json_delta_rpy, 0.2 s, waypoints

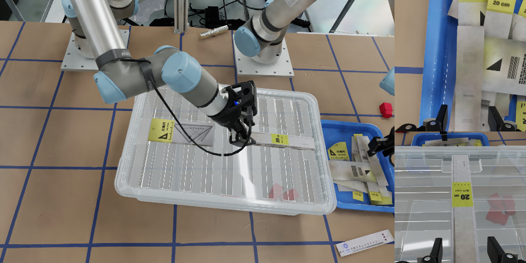R 523 204 211, 5 66 -75, 100 -9 -1, 56. L 511 695 56, 4 1 -100, 0 -100 -1, 51. Camera 870 7 830, -49 6 -87, 2 100 6

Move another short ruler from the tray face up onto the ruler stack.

{"right": {"position": {"x": 0.0, "y": -3.7, "z": 26.8}, "rotation": {"roll": 0.1, "pitch": -0.2, "yaw": -0.1}}, "left": {"position": {"x": -0.1, "y": -0.3, "z": -15.2}, "rotation": {"roll": 0.5, "pitch": -0.5, "yaw": 0.0}, "grip": 0.59}}
